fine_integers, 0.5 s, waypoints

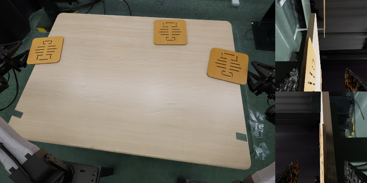R 437 -358 7, 77 63 -3, -3 -1 -100, 55. L 441 549 24, 89 -45 -2, 0 -4 100, 57. Camera 55 -12 547, 41 10 -91, 13 -99 -5
43662,-35758,731,-14765,7132,-6710,5519,44109,54923,2380,14306,8431,8795,5665

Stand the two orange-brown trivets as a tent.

44742,-34310,598,-14782,6874,-6764,5482,45537,53349,355,14176,8532,8224,5538
